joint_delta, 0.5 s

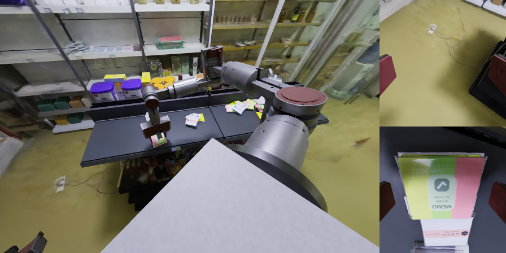R joints -13 63 -2 -85 73 79 -100, 503 -286 47, 12 -2 -99, 34 94 3, 84. L joints -81 -89 102 -101 16 46 -19, 560 433 -93, 75 3 -66, 3 -100 -1, 84. Torso joints 392. Base. Head -49 49. Camera 38 -43 700, 44 -51 -74, -75 -67 2

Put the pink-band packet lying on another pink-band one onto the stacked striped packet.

R527493509484522525502500
